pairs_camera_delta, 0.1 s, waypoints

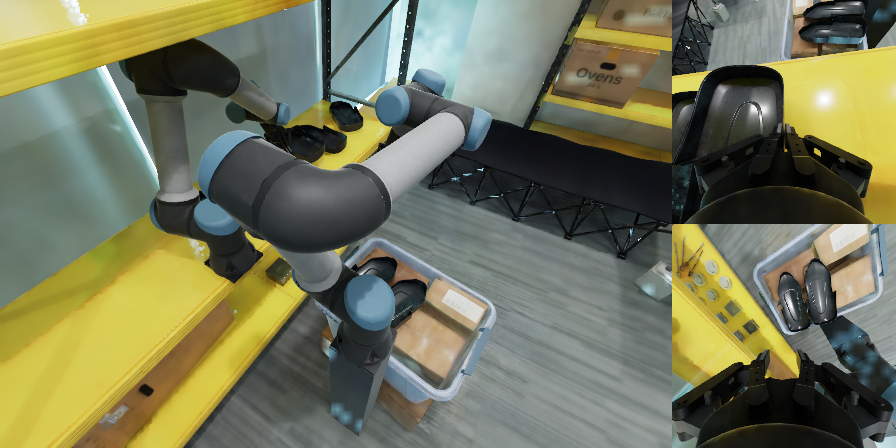R 136 -126 903, -27 69 67, 38 72 -59, 40. L -205 -312 1338, 46 72 52, -57 69 -45, 4. Camera 848, 0 -69 -72

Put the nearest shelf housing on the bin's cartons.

R: position x=+0 y=+0 z=+0 rotation rx=-0.1 ry=+0.0 rz=+0.0 grip=-1 | L: position x=+56 y=-45 z=-37 rotation rx=+0.0 ry=+2.5 rz=+2.6 grip=-4
